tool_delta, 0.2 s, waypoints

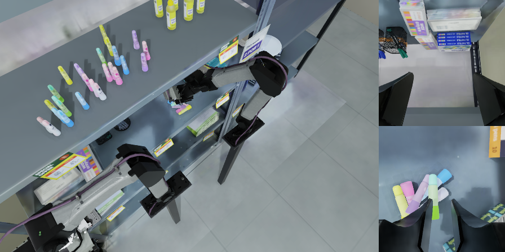R -56 898 654, -68 73 8, -38 -44 82, 26. L -379 735 127, -32 87 36, -77 -2 -64, 87. Camera 967, 0 87 49, 100 0 0

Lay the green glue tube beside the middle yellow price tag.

R497495505503500500499 L500500500
